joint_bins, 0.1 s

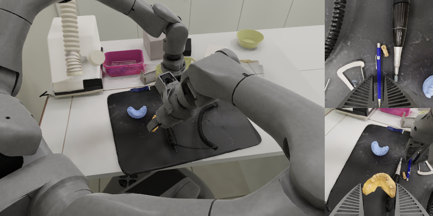R joints 43 -51 -115 -132 105 -49 7, 377 34 111, 10 50 -86, 98 -20 0, 72. L joints -46 17 148 -91 -52 7 -56, 523 125 18, 0 0 -100, -87 49 0, 21. Camera -19 -382 756, 49 51 -71, 72 -70 0

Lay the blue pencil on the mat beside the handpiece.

128 128 128 128 128 128 128 137 128 128 128 127 128 128 129 19
